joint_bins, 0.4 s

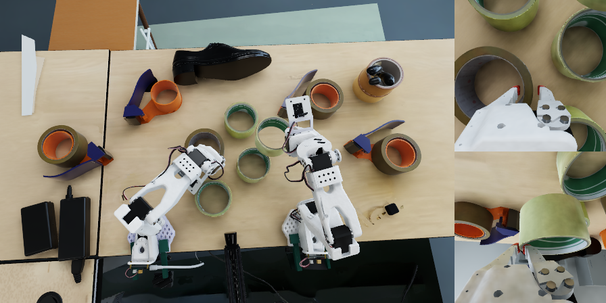R joints -16 -43 30 60 87, 205 -144 127, 65 9 -75, -14 99 -1, 3. L joints 44 0 13 58 -85, 161 20 44, 21 -22 -95, -70 -71 0, 22. Camera 6 14 696, 26 -3 -96, -5 -100 2

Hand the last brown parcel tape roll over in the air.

128 128 128 128 128 0 130 129 124 131 130 0
